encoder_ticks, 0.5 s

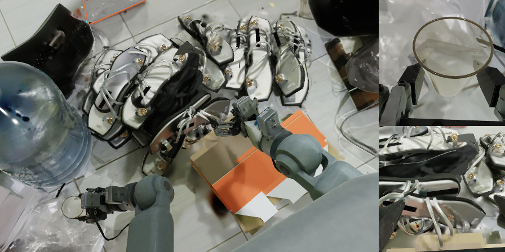R joints -91 67 23 116 21 -28 6, 420 -207 232, 80 14 -58, 16 -99 -1, 101. L joints 59 -88 -1 -62 -39 -24 -77, 400 294 56, 34 77 -55, 92 -40 0, 55. Camera 121 60 1191, 29 -16 -94, -48 -88 0
1014,2815,2308,3363,2286,1735,2120,101,2721,1042,2032,1348,1600,1776,1171,55

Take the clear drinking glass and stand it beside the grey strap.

1014,2815,2308,3363,2286,1735,2120,101,2742,1048,2042,1240,1625,1838,1101,40
